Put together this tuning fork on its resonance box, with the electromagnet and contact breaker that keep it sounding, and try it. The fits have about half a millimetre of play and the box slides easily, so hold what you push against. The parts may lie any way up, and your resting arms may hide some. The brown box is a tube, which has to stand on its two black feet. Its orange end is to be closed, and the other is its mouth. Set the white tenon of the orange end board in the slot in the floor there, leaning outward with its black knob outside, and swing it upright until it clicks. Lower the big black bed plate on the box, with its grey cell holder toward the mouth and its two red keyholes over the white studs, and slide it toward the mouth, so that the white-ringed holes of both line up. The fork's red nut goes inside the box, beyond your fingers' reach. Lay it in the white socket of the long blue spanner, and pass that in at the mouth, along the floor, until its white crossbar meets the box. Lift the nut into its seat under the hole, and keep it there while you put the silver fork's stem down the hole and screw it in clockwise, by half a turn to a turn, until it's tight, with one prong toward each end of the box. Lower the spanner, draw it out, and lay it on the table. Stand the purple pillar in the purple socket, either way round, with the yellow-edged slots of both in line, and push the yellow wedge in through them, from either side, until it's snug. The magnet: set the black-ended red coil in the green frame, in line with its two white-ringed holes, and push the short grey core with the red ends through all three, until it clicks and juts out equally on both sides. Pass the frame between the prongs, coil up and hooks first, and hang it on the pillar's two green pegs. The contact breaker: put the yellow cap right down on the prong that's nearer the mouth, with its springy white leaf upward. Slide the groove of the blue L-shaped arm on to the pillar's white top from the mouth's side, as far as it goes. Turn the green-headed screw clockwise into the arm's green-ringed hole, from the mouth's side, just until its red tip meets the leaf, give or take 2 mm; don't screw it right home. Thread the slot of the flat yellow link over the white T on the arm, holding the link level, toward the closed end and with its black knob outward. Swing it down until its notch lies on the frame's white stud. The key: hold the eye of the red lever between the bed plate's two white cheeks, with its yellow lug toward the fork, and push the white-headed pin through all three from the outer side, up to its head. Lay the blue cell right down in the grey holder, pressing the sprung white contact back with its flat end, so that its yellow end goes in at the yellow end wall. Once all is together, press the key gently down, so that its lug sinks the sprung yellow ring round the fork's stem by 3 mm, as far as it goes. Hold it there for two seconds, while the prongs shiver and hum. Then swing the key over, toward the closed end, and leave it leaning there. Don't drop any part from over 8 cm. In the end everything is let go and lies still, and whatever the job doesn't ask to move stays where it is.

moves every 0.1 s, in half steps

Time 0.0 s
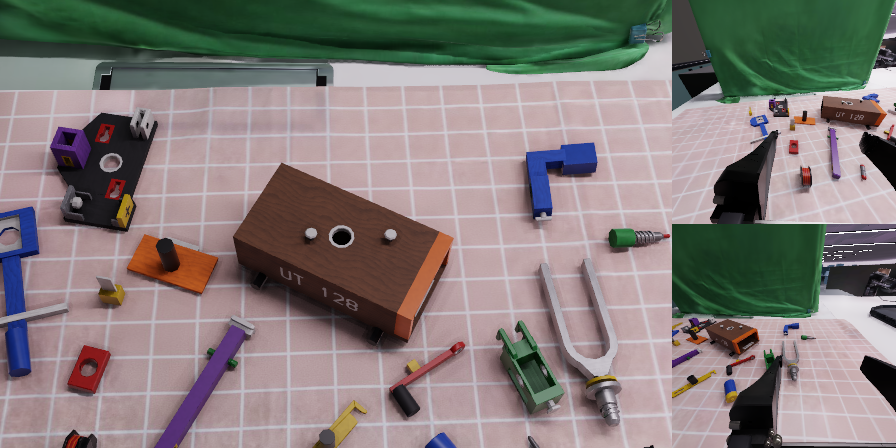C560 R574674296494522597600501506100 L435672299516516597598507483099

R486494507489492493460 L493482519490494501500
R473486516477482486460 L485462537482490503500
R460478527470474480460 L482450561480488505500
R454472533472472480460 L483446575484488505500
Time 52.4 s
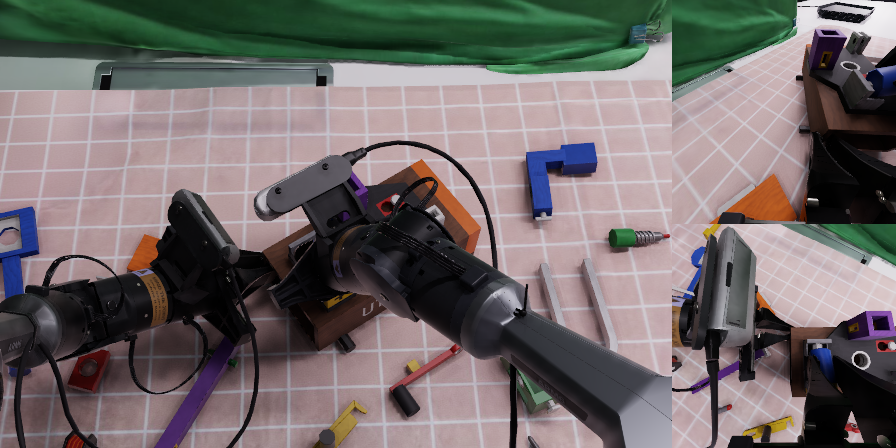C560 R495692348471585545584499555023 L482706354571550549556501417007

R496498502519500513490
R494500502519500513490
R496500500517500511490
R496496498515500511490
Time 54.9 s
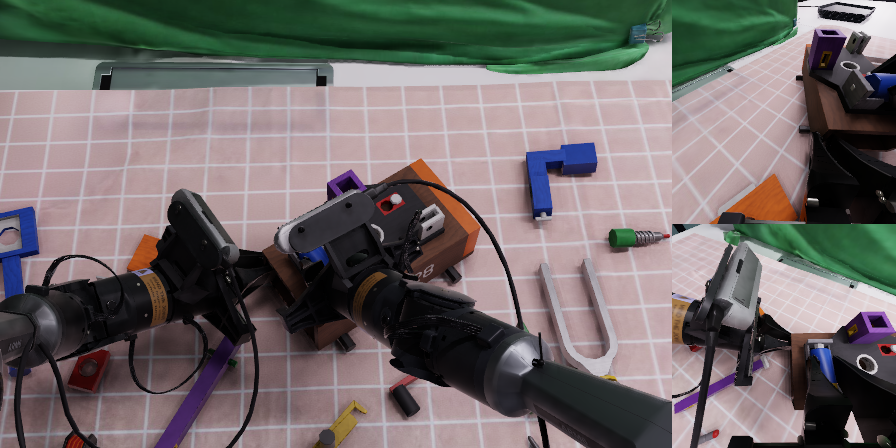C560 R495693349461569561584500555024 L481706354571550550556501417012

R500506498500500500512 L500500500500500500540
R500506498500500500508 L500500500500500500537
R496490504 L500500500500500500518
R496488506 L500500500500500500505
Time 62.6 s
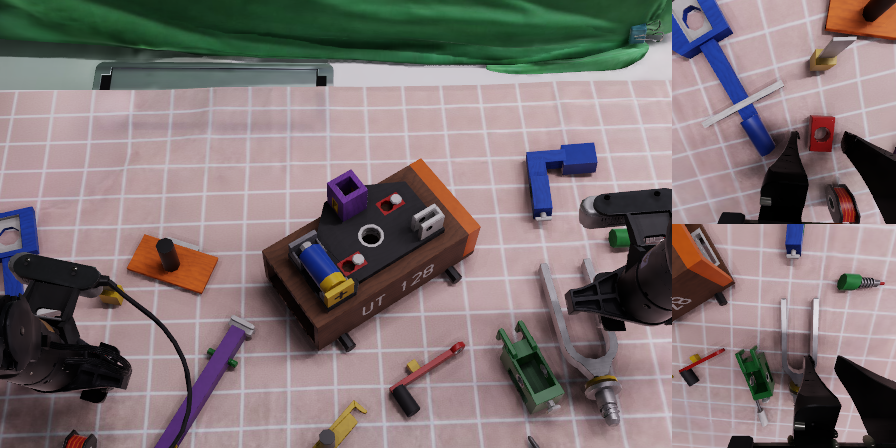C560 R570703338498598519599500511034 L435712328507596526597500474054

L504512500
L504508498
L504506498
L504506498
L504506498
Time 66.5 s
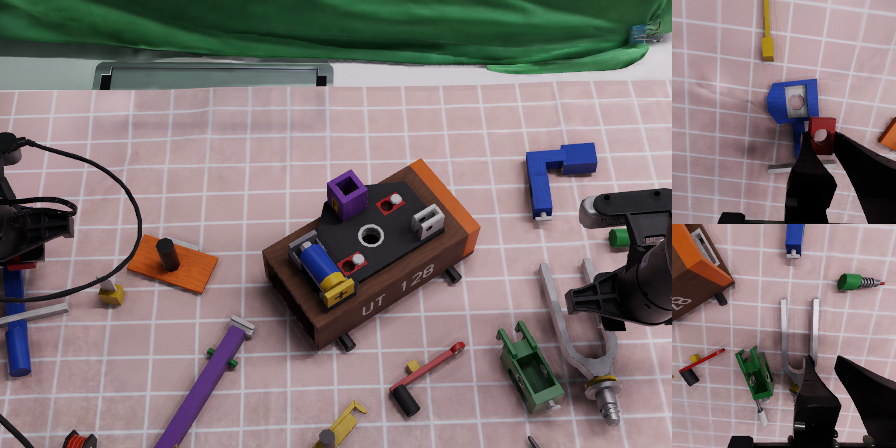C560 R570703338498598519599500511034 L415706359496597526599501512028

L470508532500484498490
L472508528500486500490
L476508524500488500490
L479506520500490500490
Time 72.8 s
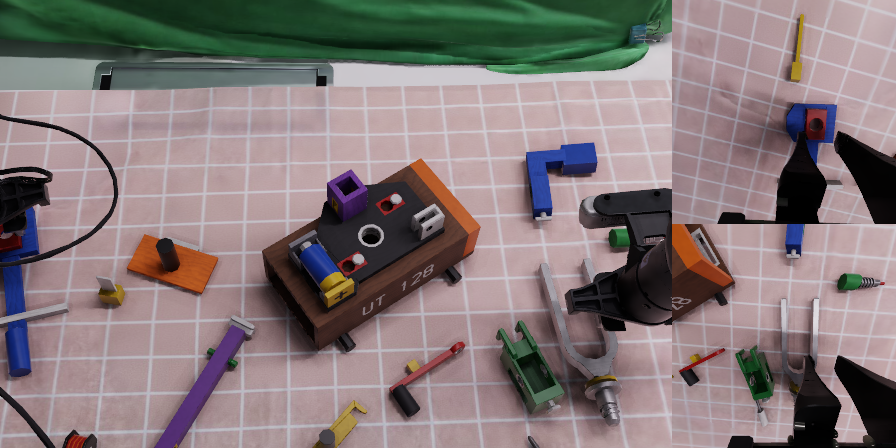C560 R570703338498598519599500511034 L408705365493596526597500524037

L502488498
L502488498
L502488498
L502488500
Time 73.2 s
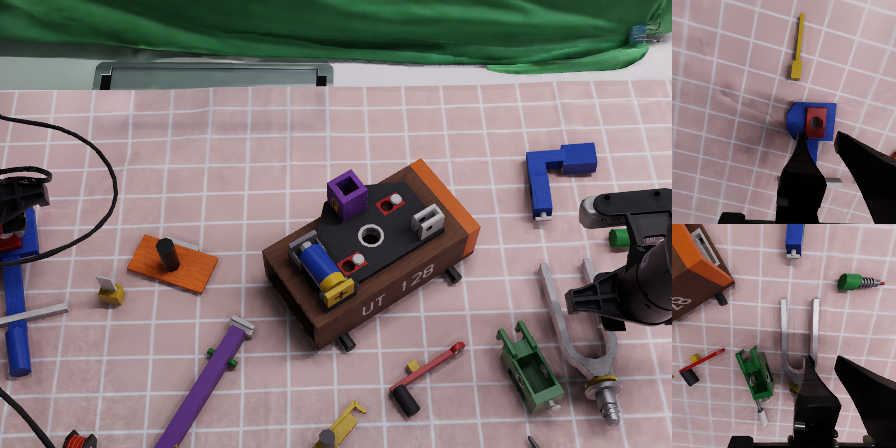C560 R570703338498598518599500511034 L408705364493596525597500524037

L502492502
L500494502
hold
hold
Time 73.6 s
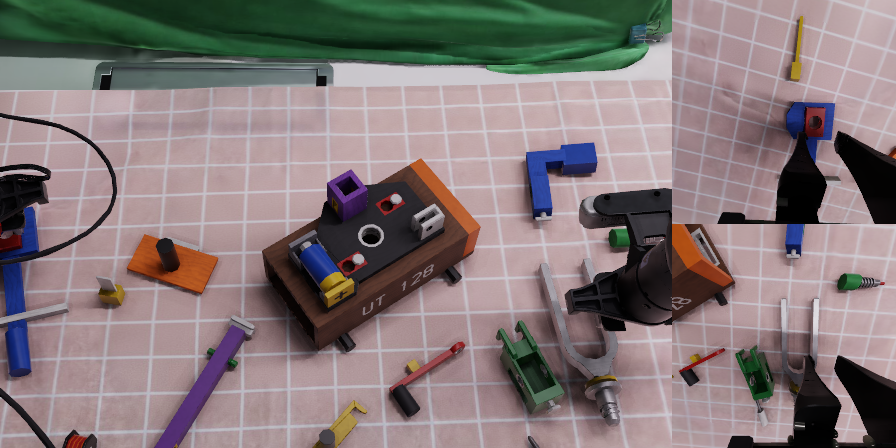C560 R570703338498598518599500511034 L408704365493596526597500524037

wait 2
R500518504500498498500
R501534508
R501540512
R501530508
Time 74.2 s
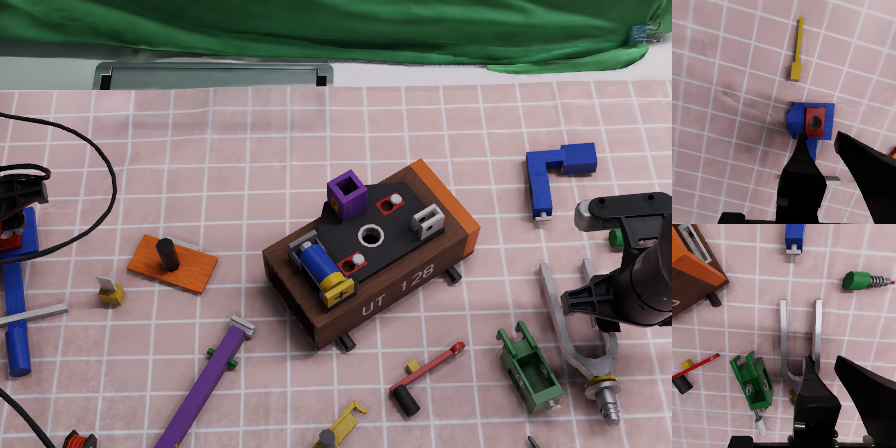C560 R570707340498598518599500511034 L408704365493596526597500524037

R500524504
R500524502
R500526502
R500526502
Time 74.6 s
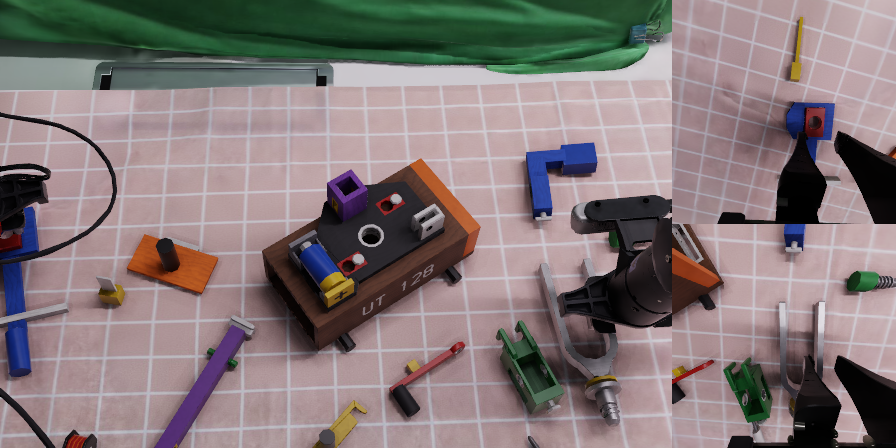C560 R570710341498598518599500511034 L408704365493596526597500524037

R500522500
R500522500
R500522498
R500522498
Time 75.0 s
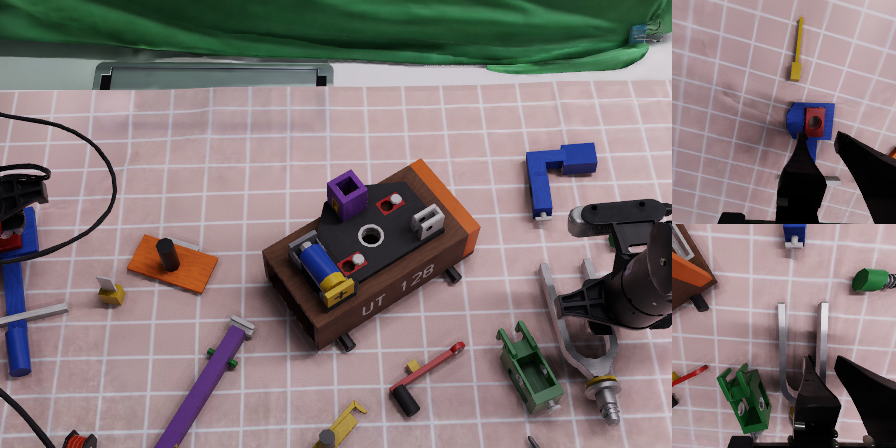C560 R570712341498598518599500511034 L408704365493596526597500524037

R500516498
R500512498
R500508496
R500506496
R500506496
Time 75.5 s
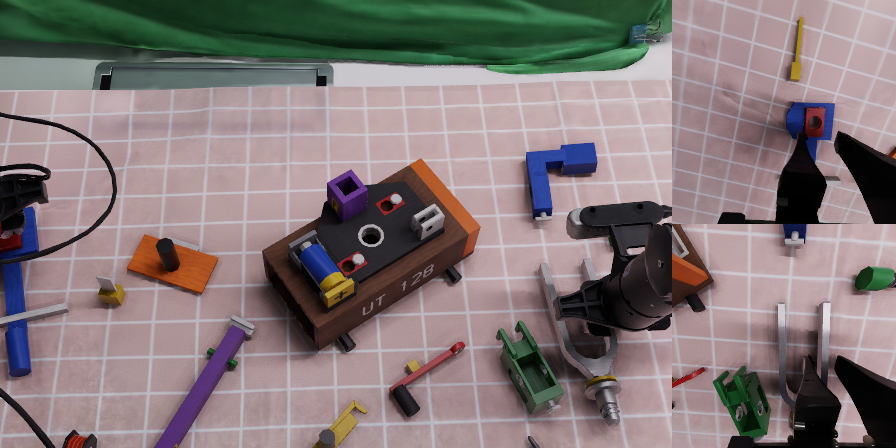C560 R570714341498598518599500511034 L408704365493596526597500524037

R500506496
R500504496
hold
hold
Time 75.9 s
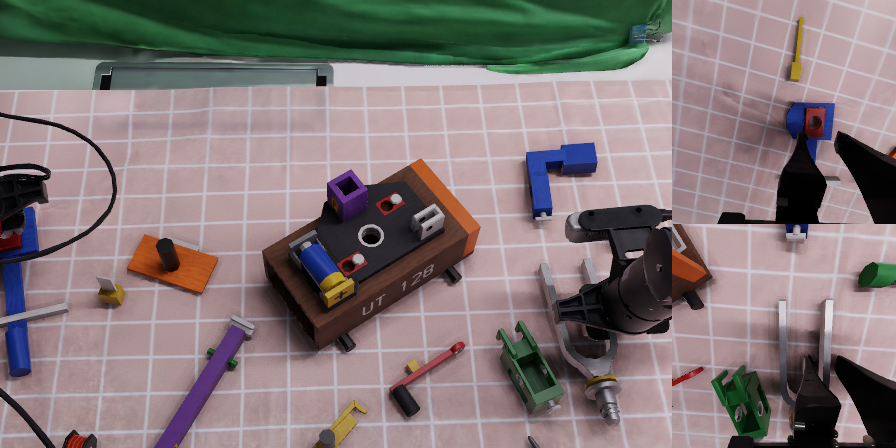C560 R570714341498598518599500511034 L408704365493596526597500524037

hold
hold
R500500500502500500467
R500500500502500498467
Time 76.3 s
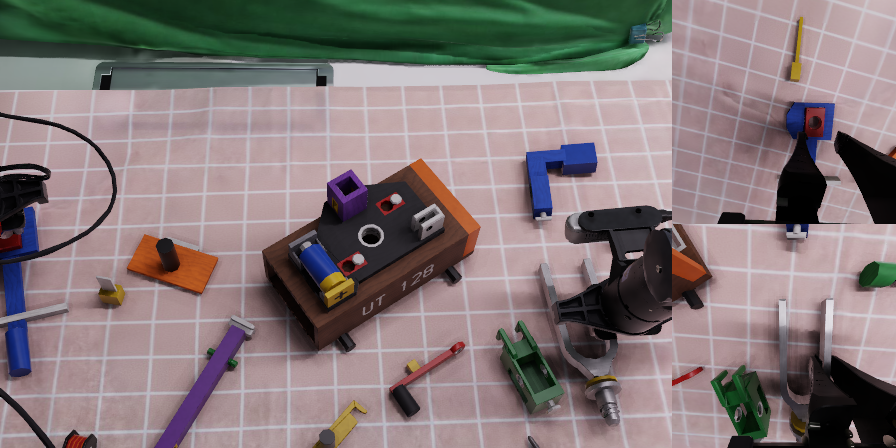C560 R570714341498598519599500511013 L408704365493596526597500524037

R500500502502500498482
R502498500500500500494
R502498500500500500494
R502498500500500500494
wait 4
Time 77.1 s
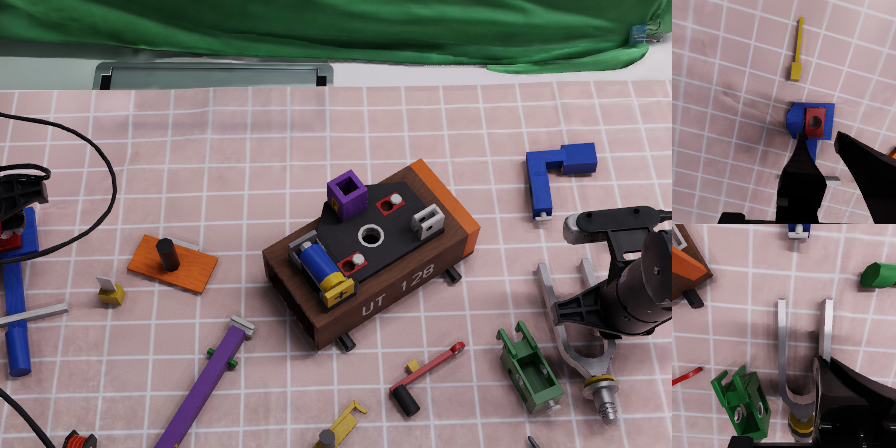C560 R570714341499598519599499512008 L408704365493596526597500524037

R500490500 L522480494506502494489
R500480500 L543460489509504487489
R500472500 L561446484513504483495
R500472502 L547464487509504487500
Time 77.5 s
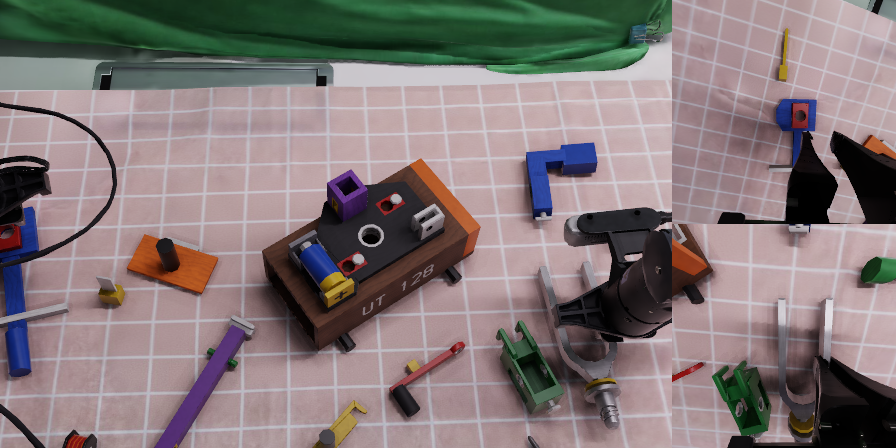C560 R570714339499599517599499512008 L413696364499595532597494523027

R489450511506494502494 L563458479511506481500
R477428520510488503494 L578446472516508475500
R448406528517476507494 L596428463522508470500
R424396534521466509494 L601420460526508468500
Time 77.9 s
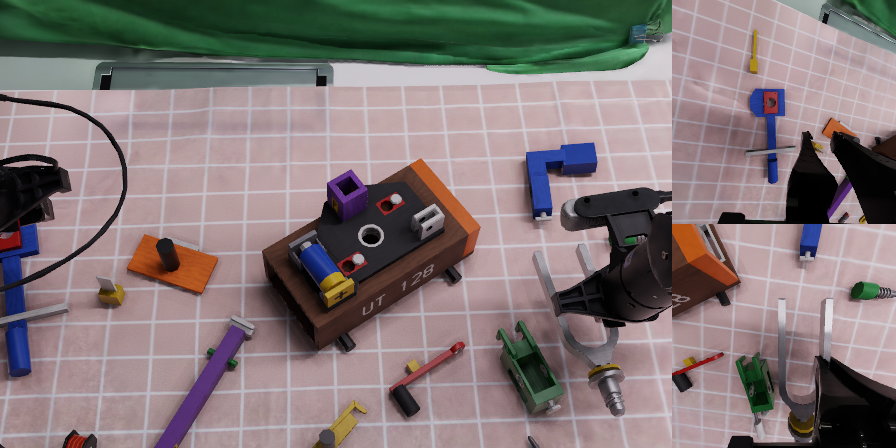C560 R566704342496598521598499520008 L425686359513591540596479518027

R408398531523462510494 L601420457528508466500
R404402527523460512494 L599422451528508466500
R403408523523458512494 L596426445526508466500
R403410519523458514494 L594426441526508466500
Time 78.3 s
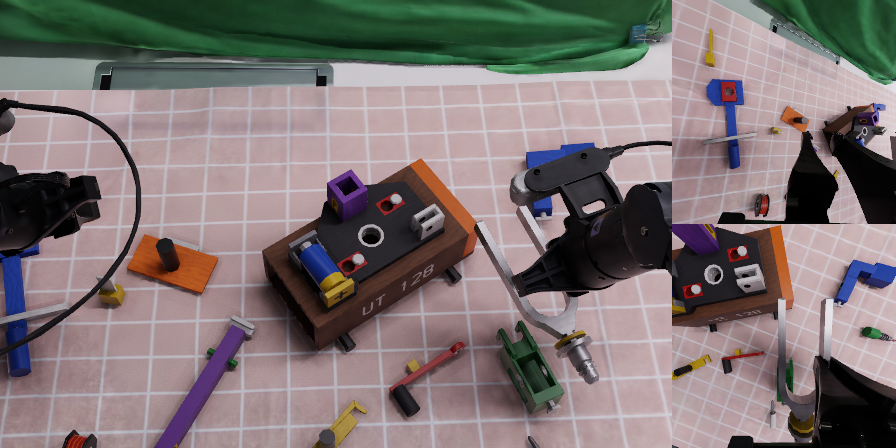C560 R551691345485594529591501542008 L441671350531579553591459509027

R403410515525458514494 L591430433524508466500
R405410511525458514494 L587432429524508466500
R414418508523464512494 L575444434520508468500
R424426506521468511494 L564454439518508471500
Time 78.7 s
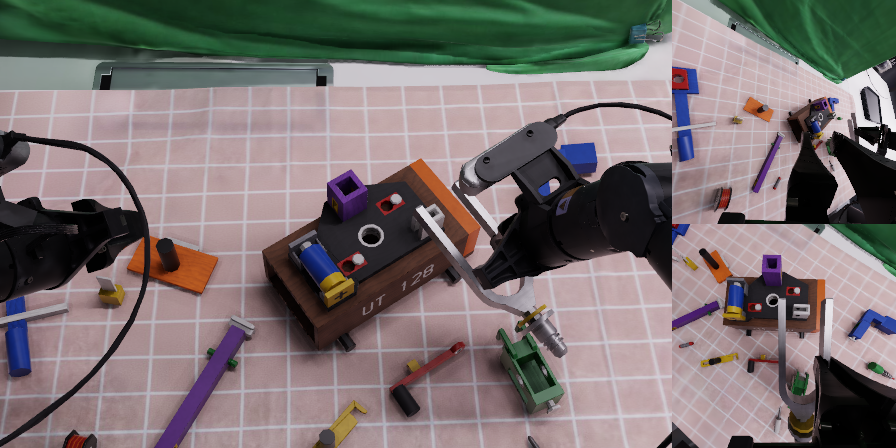C560 R537681347472590534579501562008 L455659338547564560582442497027

R430432503519472511494 L556460444514508475500
R452448504513480509494 L538476465509504483500
R452446502515480509494 L535478463509504483500
R446442500515478509494 L539478453509506479500
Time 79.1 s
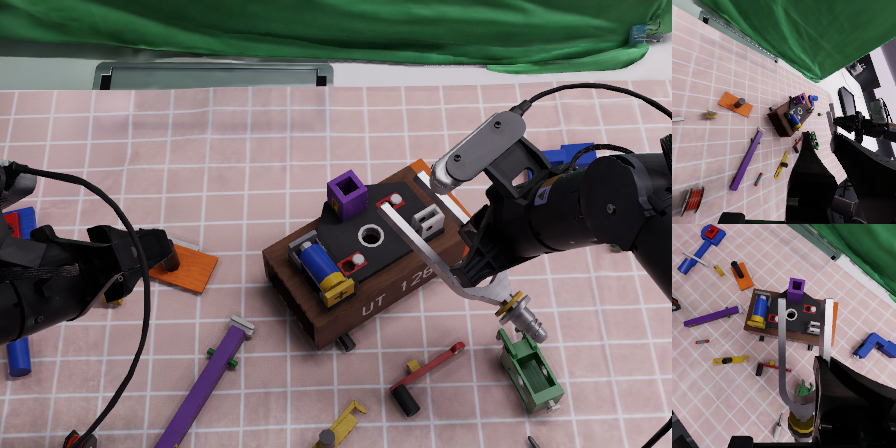C560 R529676347465587535570499571008 L462653330556554562575434490027

R438434499517474511494 L544472443510508477500
R452444500515482509494 L533480459507506483500
R450446496515480511494 L533484455509508481500
R443442494517478511494 L536484447508508477500
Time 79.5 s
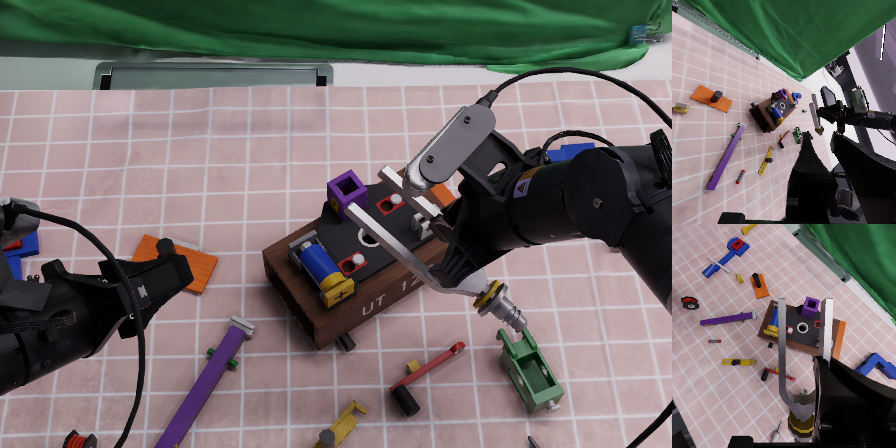C560 R522670346458584536561497579008 L468648322565544563567428482027

R437436493517474511494 L540482439510510475500
R429428489519470513494 L527488460507506481500
R425426485521466513494 L511498483503502492500
R437438489517472513494 L502504500
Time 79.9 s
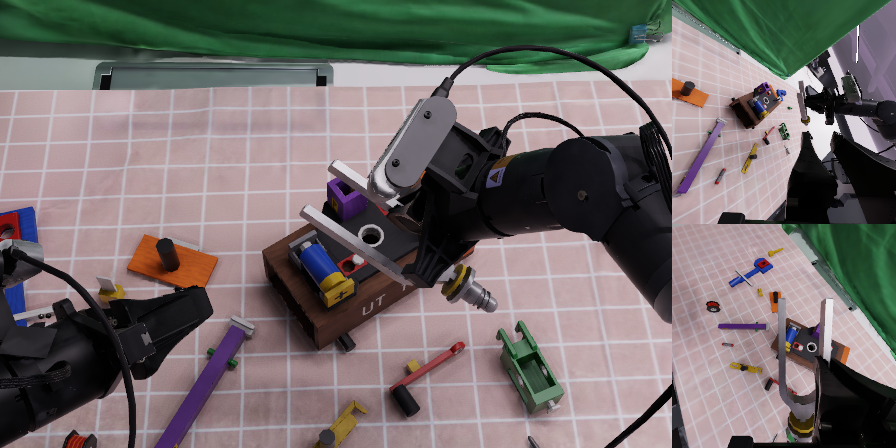C560 R511662344449578535547491588008 L472645316571534562559423476027

R435442485517470513494 L500508504
R429442483517468513494 L500508504
R439452484513474511494 L500508502
R434452481515472511494 L500508502
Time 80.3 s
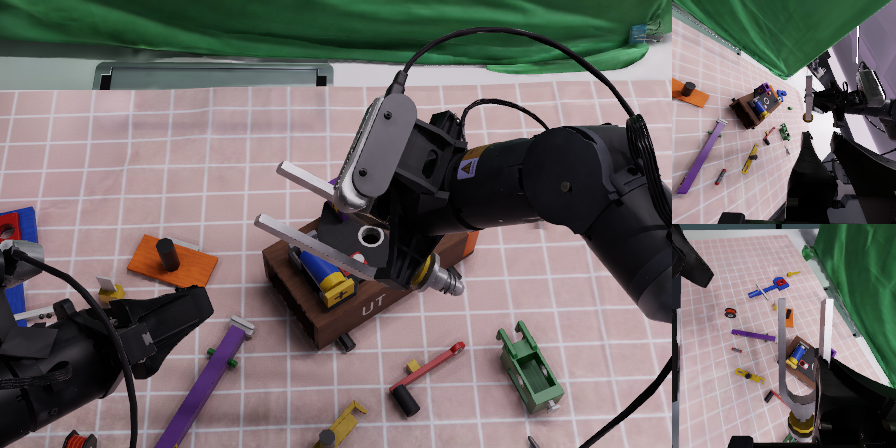C560 R502656341440573532533486593008 L472646316570534562559423476027

R430452479517468511494 L500506502
R443460482513472509494 L500504502
R442462480513474511494
R445466482511474511494
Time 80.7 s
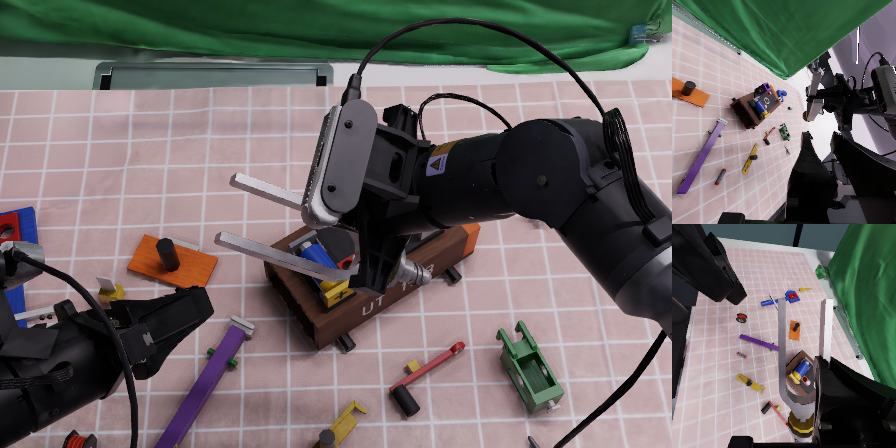C560 R493652338433569527519480596008 L472646316570534562559423476027

R445468482513474511494
R455470485509480509494
R461476487507484510494
R465480489507488510494
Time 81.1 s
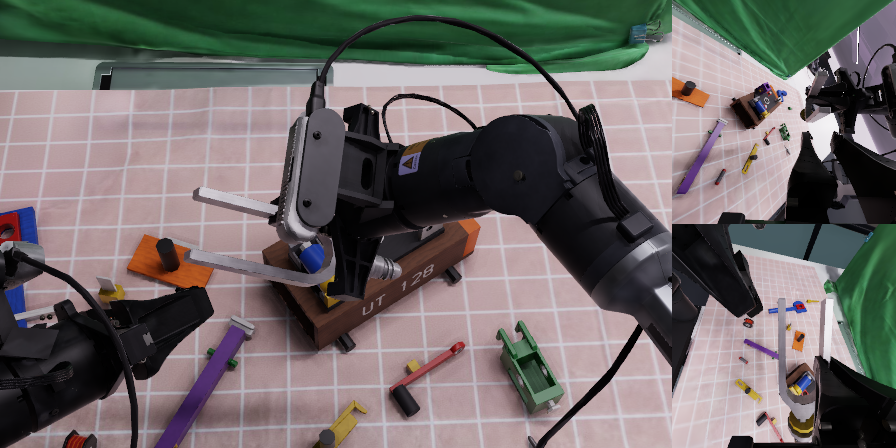C560 R487650336429566522509477597008 L472646316570534562559423476027

R467482490507490510494
R469482492507490510494
R472482496507492510494
R474482498507494510494
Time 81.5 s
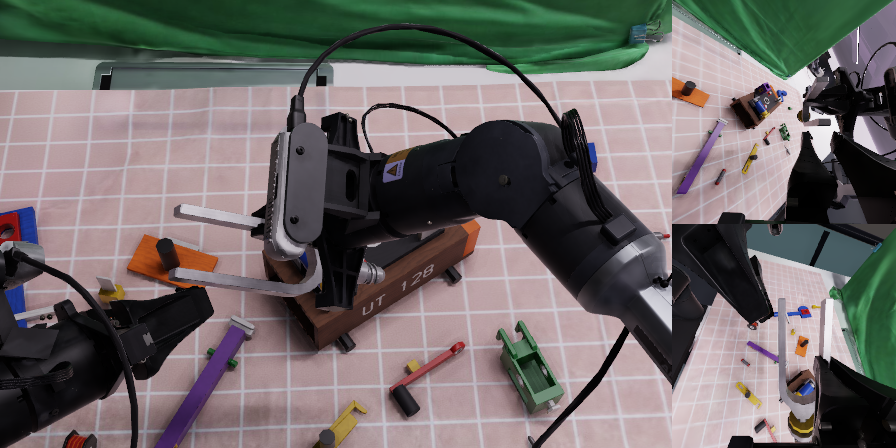C560 R484651334427565519503475597008 L472646316570534562559423476027

R472480500507494510494
R476478500507496510494
R480478501505498508494
R486478503503500508494
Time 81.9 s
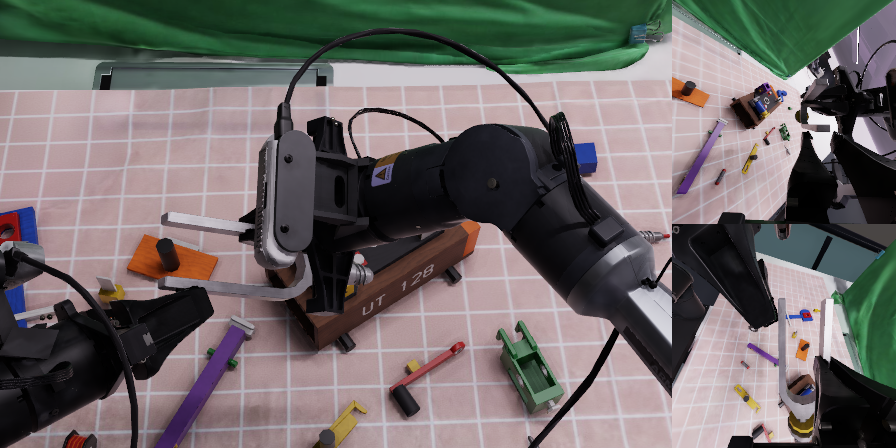C560 R482651333425564518500473596008 L472646316570534562559423476027

R488478505503500508494
R490480507503500508494
R490478507503502508494
R490478505503502508494
